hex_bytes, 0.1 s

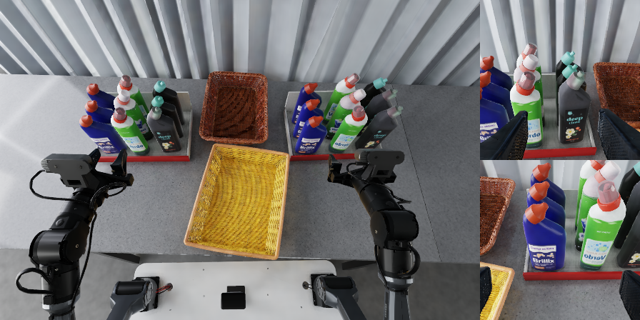R 286 614 300, -3 50 87, 100 3 2, 97. L -295 556 280, 3 31 95, 100 -1 -2, 55. Camera 926, 1 90 44, 100 -1 0

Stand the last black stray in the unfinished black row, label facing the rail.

8007E97E48008008000508558137A67F285F806732
